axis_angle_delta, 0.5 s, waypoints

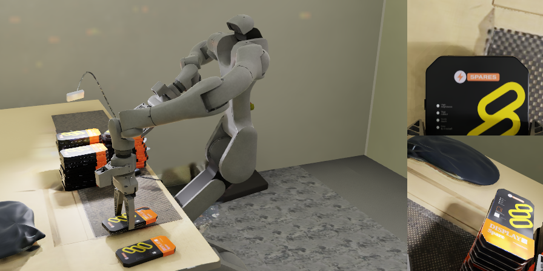R 129 -161 240, 81 18 -55, 40 -86 32, 107. L 262 244 45, 4 2 -100, 25 -97 -1, 94. Base. Camera 503 1707 887, -32 -88 -34, -94 34 0

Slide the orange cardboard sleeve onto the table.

right position: 2.1 7.9 -6.6; rotation: 0.84 -0.44 0.31 6.7; gripper: 10.8
left position: 1.2 -13.2 -0.2; rotation: 0.20 -0.76 0.62 0.6; gripper: 8.8
base: 0.0 0.0 0.1
